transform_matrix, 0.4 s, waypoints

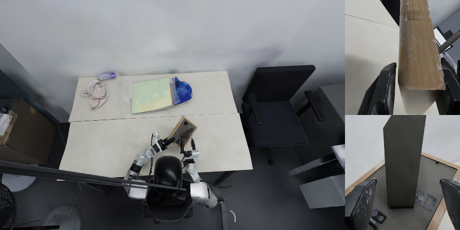R 297 -98 143, 95 10 30, 21 -91 -35, 57. L 317 -12 128, 57 -82 -4, -52 -40 76, 28. Camera -120 -19 1192, 49 1 -87, 2 -100 0
right matrix: -0.242 0.209 0.948 0.297 -0.397 -0.912 0.100 -0.098 0.885 -0.352 0.304 0.143; gripper: 0.057
left matrix: 0.634 -0.518 0.575 0.317 0.417 -0.397 -0.818 -0.012 0.652 0.758 -0.036 0.128; gripper: 0.028

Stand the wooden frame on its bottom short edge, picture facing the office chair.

right matrix: -0.203 0.149 0.968 0.267 -0.215 -0.971 0.104 -0.110 0.955 -0.186 0.229 0.128; gripper: 0.081
left matrix: 0.398 -0.801 0.448 0.326 0.094 -0.450 -0.888 -0.030 0.913 0.395 -0.104 0.140; gripper: 0.000
